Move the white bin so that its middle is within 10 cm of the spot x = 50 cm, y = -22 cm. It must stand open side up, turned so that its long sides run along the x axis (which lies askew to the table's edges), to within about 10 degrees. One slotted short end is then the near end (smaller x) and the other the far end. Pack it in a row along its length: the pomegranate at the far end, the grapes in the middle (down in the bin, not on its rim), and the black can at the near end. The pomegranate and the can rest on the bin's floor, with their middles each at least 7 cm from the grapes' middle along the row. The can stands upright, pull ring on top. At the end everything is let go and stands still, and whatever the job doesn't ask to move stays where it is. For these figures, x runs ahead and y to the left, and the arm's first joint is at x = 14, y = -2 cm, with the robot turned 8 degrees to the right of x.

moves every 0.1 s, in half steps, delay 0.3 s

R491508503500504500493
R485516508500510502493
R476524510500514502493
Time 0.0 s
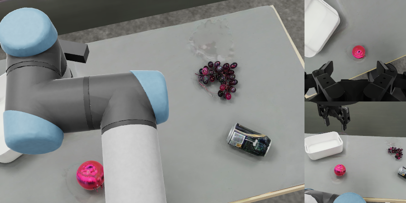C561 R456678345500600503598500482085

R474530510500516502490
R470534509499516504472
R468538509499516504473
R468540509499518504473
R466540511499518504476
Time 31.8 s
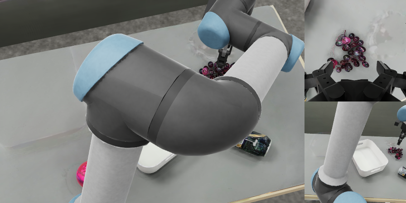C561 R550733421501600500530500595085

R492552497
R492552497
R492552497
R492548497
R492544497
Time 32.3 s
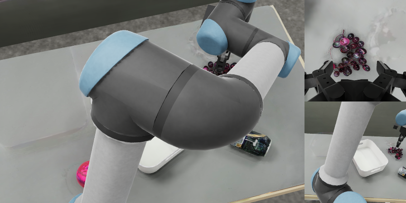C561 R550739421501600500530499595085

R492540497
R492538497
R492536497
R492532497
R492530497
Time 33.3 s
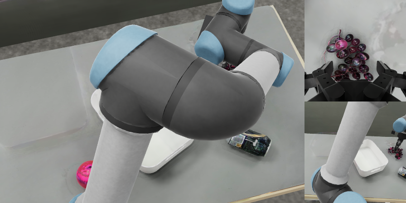C561 R550749421501600500530499595085

R492516497
R492516497
R493514495
R493514495
R493514495
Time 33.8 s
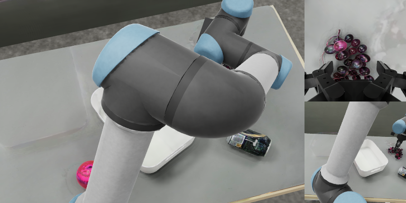C561 R550751421501600500530499595085

R495514495
R494514497
R494514497
R495512495
R495512495
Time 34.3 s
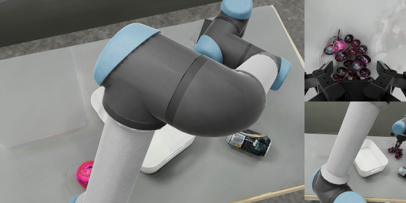C561 R550753421501600500530499595085

R493512495
R493514495
R495514495
R495512495
R494510497
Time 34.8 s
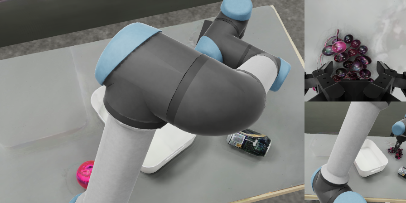C561 R550754421501600500530500595085

R495508495
R495506495
R495504495
R494502497
R496502499
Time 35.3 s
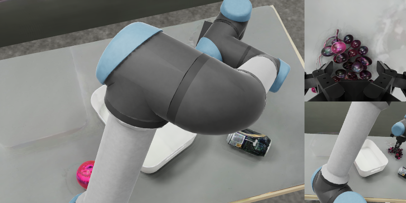C561 R550755421501600500530500595085

hold
hold
hold
hold
R500498500500502500460
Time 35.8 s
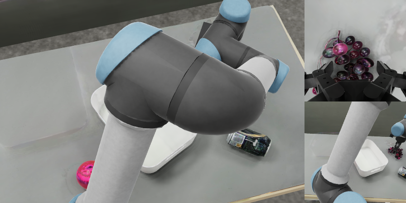C561 R549756421500600500530500595085

R500498500500502500460
R500498500500502500460
hold
R502498500500500500460
R500494498500500500460
R500496498500500500460
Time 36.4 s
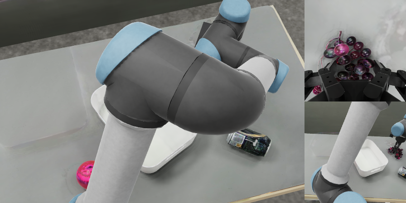C561 R549756421500600500531500595068

R500496498500500500460
R500496498
R500496498
R500496498
R502496498
R500472498500494500490
R498448498500486500490
R491414493502472500490
R485388490502462498490
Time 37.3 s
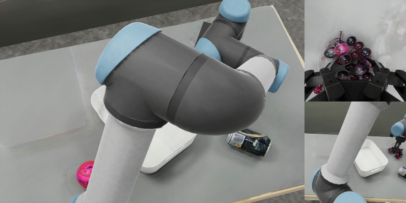C561 R549755420500600499531500595068

R469372481502450498490
R454366470502442498490
R450390470502448498490
R452418470502456500490
R456444471500466500490
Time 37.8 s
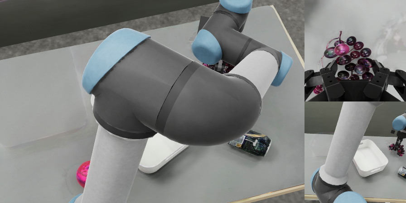C561 R546741418500600500514500599068

R460460473500472500490
R461468476500476500490
R461472476500476500490
R469478481500480500490
R467482479500482500490
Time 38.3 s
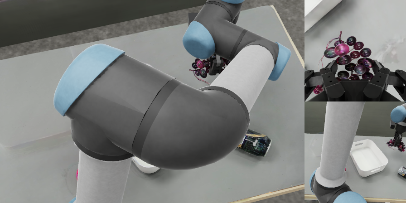C561 R540731413500600500493500600068

R467486479500482500490
R463488476500480500490
R461490476502480500490
R460490473502478498490
R460490473502478498490
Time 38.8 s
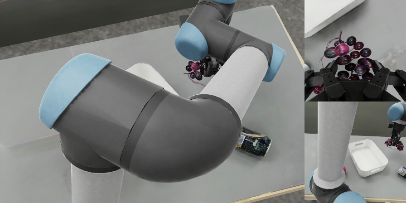C561 R535728410500600500484500599068

R465490478502480498490
R465492478500482500490
R463494478500482500490
R461494476500480500490
R460496473500480500490
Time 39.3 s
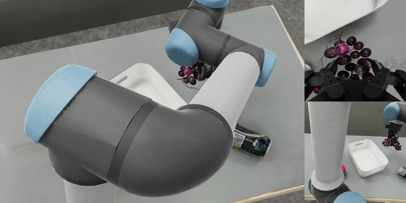C561 R529727406500600500473500596068

R460496473500478500490
R460496473500478500490
R463496476502480500490
R463496476502480498490
R463498476502480498490
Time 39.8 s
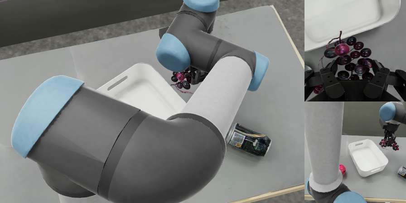C561 R524726402500600500465500594068

R461498476502480498490
R459498475500480500490
R459498475500480500490
R459498475500480500490
R463498476500482500490
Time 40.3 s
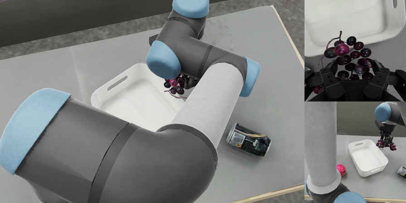C561 R517726398500600500455500589068

R463498476500480500490
R461498476500480500490
R460498473502480500490
R460498473502480500490
R460500473502480500490
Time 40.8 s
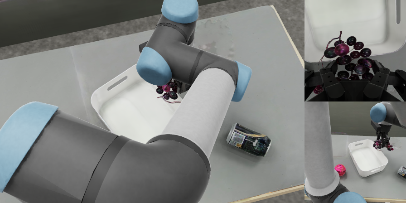C561 R512726394500600500446500584068

R460500473502478500490
R463500476500480500490
R463500478500480498490
R463502478500482498490
R465502478500482498490
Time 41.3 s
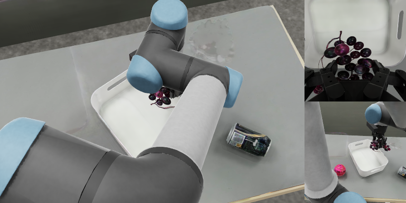C561 R506726390500600500438500578068

R467504479502482500490
R471504481502484500490
R472504483502484500490
R474504486500486500490
R476502486500488500490
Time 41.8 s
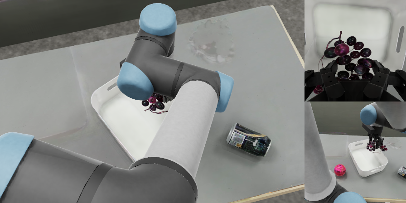C561 R501726386500600500431500572068

R480502489500488500490
R483502491500492500490
R485502492502492500490
R487502492502492500490
R487504494502492500490
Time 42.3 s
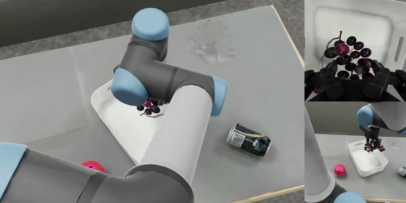C561 R497727384500600500426500568068

R487504494500492500490
R489504494500494500490
R489504494500494498490
R490502496
R492502497502494498490
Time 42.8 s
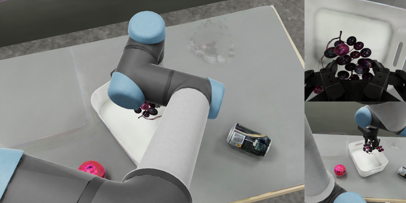C561 R495727383500600500424500565068

R492502497
R492502497
R492502497500494500490
R492502497
R492502497
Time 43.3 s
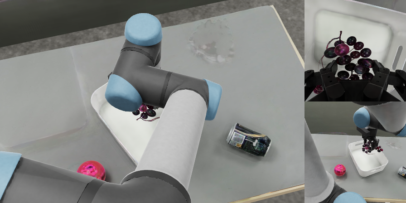C561 R494728382500600500423500563068

R492502497
R492502497502496500490
R492502497
R494502497502494500490
R494502499
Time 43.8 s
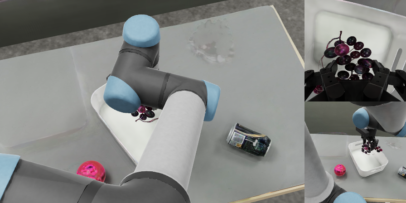C561 R493728381500600500421500562068

hold
hold
hold
hold
hold
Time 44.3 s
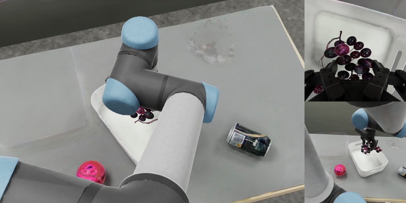C561 R492728381500600500420500560068

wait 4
R500512500
R500524498
R500534498
R500544498
R500544498
R500546500
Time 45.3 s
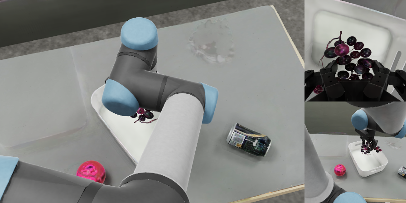C561 R492730381500600501420499560068

R500548500
R500550498
R500550498
R500550498
R500548498
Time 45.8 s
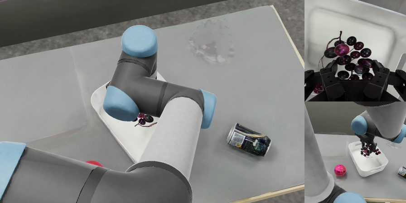C561 R492735381500600501420499560068

R500544498
R500536498
R500534498
R500530498
R502530500
